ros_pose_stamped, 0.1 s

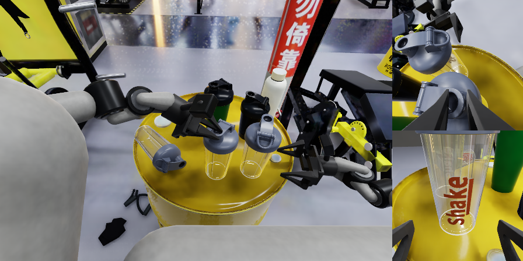R 405 -205 65, 18 98 -10, 98 -18 0, 89. L 386 9 208, -9 -82 -57, -84 37 -40, 19. Base. Camera 63 59 545, 70 0 -71, 0 -100 1
right_pose: {position: {x: 0.4050, y: -0.2046, z: 0.0646}, orientation: {x: -0.569, y: -0.473, z: -0.516, w: 0.432}}
right_gripper: {position: 0.0893}
left_pose: {position: {x: 0.3857, y: 0.0087, z: 0.2079}, orientation: {x: 0.407, y: -0.788, z: 0.386, w: 0.255}}
left_gripper: {position: 0.0193}
base: {forward: 0.0000, left: 0.0000, turn_left: 0.000}

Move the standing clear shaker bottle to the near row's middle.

right_pose: {position: {x: 0.4056, y: -0.2053, z: 0.0645}, orientation: {x: -0.571, y: -0.470, z: -0.516, w: 0.432}}
right_gripper: {position: 0.0897}
left_pose: {position: {x: 0.3862, y: 0.0118, z: 0.2076}, orientation: {x: 0.410, y: -0.786, z: 0.386, w: 0.255}}
left_gripper: {position: 0.0261}
